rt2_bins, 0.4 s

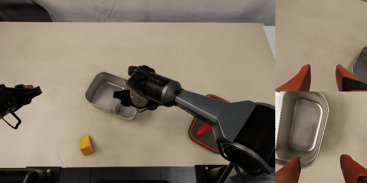R 241 -42 125, 15 2 -99, -16 -99 -4, 55. L 233 290 246, 69 1 -72, 21 -96 19, 33. Camera -16 -34 738, 45 0 -90, -1 -100 0

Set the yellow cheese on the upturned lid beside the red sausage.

0 86 198 124 131 119 178 118 128 128 128 128 128 128 170
